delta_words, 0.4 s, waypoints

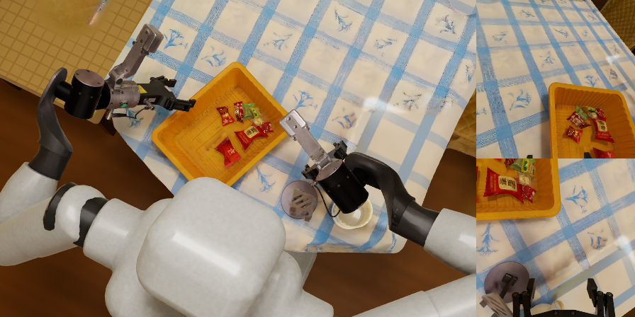R 184 1264 223, 0 93 37, 77 -24 59, 69. L -130 1279 374, 66 72 23, 62 -34 -71, 70. Camera 1400, 0 98 17, 100 0 0

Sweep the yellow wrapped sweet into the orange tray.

R right 0 open 1 L left 10 up 7 near 2 tipleft 1 open 1
